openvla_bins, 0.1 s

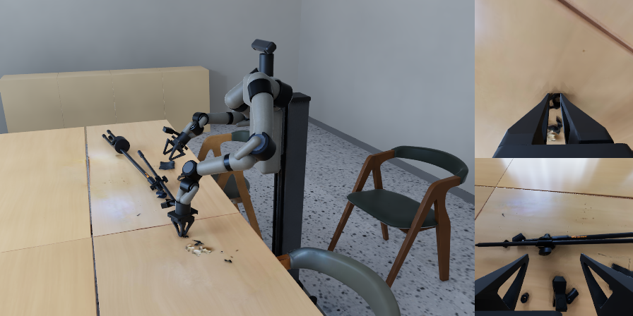R -333 -12 2008, -66 75 -7, -44 -31 84, 89. L -211 288 1600, -7 94 32, 67 -19 72, 18. Base. Camera 832, 0 -94 -34

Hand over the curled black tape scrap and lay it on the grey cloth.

128 128 128 128 128 128 253 128 128 128 128 128 128 36 128 128 128
